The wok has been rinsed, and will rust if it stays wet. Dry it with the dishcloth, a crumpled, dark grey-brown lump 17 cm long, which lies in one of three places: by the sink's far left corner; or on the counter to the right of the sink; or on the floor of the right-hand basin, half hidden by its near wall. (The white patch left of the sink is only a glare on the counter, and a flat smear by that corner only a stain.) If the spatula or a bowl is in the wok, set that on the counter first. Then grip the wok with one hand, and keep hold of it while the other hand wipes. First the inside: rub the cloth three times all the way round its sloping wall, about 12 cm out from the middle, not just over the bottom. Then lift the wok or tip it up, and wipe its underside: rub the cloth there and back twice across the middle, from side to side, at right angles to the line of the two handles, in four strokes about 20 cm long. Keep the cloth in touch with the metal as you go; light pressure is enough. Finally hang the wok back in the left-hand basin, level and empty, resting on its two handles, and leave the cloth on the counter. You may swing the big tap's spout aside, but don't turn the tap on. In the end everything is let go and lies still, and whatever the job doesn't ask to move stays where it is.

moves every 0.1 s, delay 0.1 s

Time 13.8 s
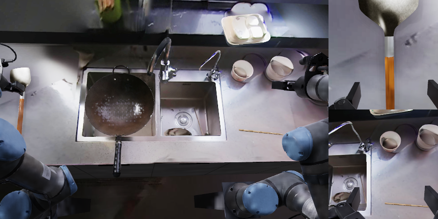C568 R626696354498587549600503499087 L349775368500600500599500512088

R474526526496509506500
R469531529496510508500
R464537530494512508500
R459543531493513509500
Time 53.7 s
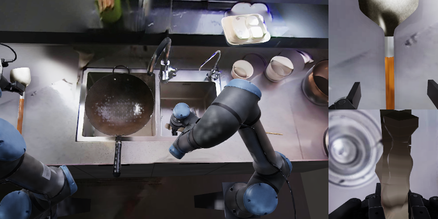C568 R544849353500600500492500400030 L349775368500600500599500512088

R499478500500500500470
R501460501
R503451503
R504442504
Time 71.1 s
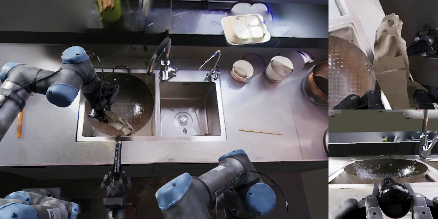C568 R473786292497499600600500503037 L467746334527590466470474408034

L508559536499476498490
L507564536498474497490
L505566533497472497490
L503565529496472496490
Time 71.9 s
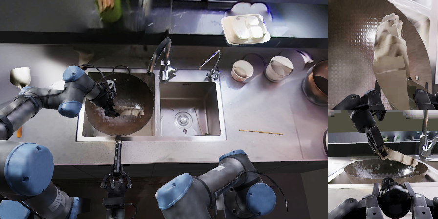C568 R473786292497499600600500503037 L469789355551585485529467410034

L498533504496482496490
L498524502497486497490
L499515500498492498490
L500507499499497499490
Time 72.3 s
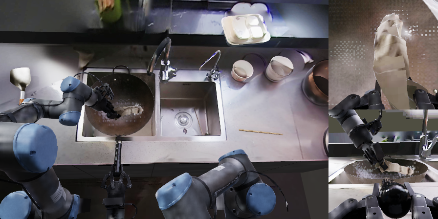C568 R473786292497499600600500503037 L469799356556582492543462418034

hold
hold
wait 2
L498500494496501502490
L497500487492503504490
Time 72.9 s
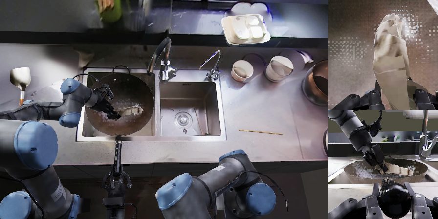C568 R473786292497499600600500503037 L469799356556582491543461419034

L496499483489505505490
L498499488492505504490
L496498489491505507490
L495498487490505510490
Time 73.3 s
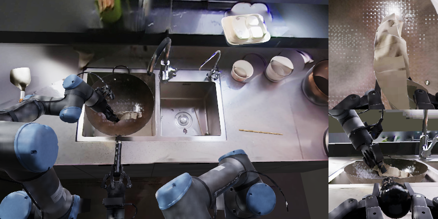C568 R473786292497499600600500503037 L467799351550584478541454421034

L495498487490505510490
L493497488491504510490
L491495490491503511490
L491493490491503512490
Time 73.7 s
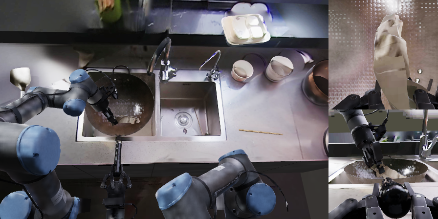C568 R473786292497499600600500503037 L465798346537586465544450425034

L489491491490503514490
L487489490489503517490
L485488490488502520490
L486488490489502520490
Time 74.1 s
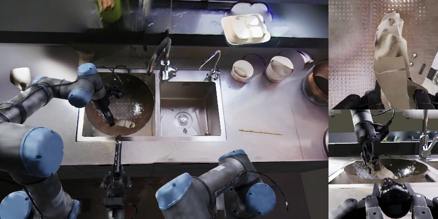C568 R473786292497499600600500503037 L460795343519586452552450430034

L486488492490501520490
L487487492491500521490
L488488494492498522490
L489488494492498522490
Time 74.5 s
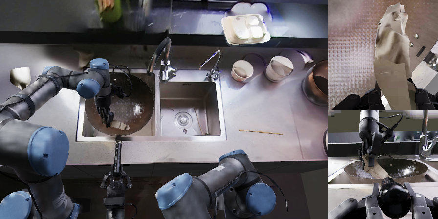C568 R473786292497499600600500503037 L455790340497581442564457436034

L490489496494496522490
L491489496496495522490
L492490497500493521490
L493491497502492521490
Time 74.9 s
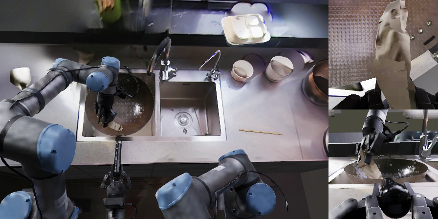C568 R473786292497499600600500503037 L451786338479575437577473443034

L494493498505491520490
L495494500506490520490
L496496500507491518490
L497497501507492516490
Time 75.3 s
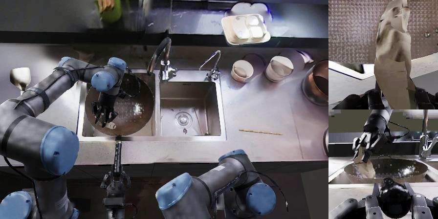C568 R473786292497499600600500503037 L449784338469572438588497452034

L499499500505495509490
L500499501502498504490
hold
hold
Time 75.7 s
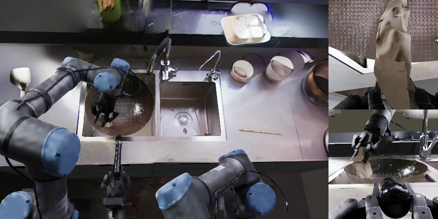C568 R473786292497499600600500503037 L449784338465572440589506456034

hold
hold
L499500500502500501490
L498500501507497502490
L495500503514494504490
